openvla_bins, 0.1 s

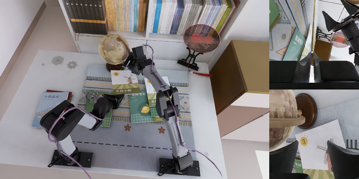R -41 -140 1083, -34 -18 92, 79 48 38, 70. L -78 37 991, 38 -60 71, 7 -74 -67, 4. Camera 966, 2 -50 -87

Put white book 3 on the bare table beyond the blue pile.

128 130 130 127 128 128 205 128 128 129 128 128 128 0
